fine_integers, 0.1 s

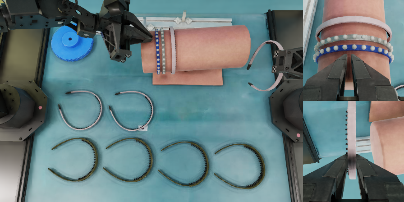R 64 -303 224, 36 12 -93, 2 99 14, 8. L 152 25 211, 5 -84 -54, -100 -6 -1, 0. Camera -149 2 690, 26 3 -96, 1 -100 -2
6446,-30302,22439,635,27691,1895,767,15204,2453,21057,16616,-15803,9238,0

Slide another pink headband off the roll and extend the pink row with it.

2592,-30589,22893,1078,27457,2787,0,15036,2735,19884,16750,-15974,8947,0
